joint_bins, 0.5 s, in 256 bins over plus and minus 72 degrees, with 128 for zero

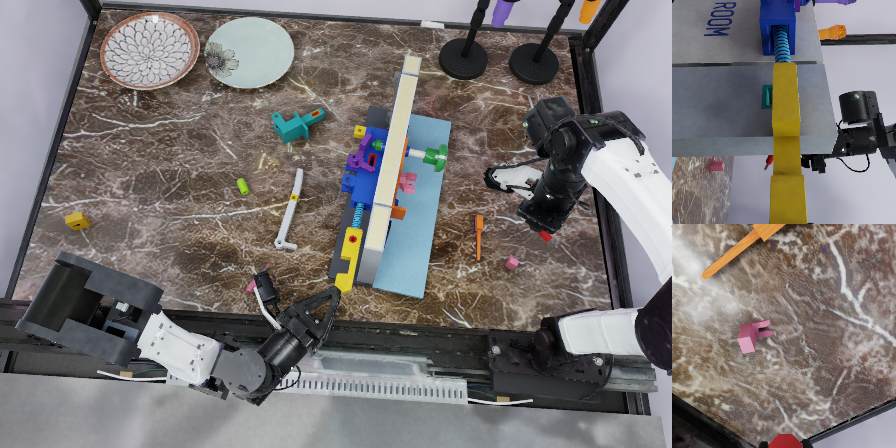R joints 19 79 64 -79 7 -38, 201 -361 137, -5 -12 -99, 81 -59 3, 12. L joints -105 117 42 77 -67 -88, 49 -25 150, 79 -62 1, -1 1 100, 16. Camera -156 -26 926, 39 1 -92, 6 -100 2

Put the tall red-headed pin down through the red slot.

136 126 142 130 114 130 0 128 128 128 128 128 128 0
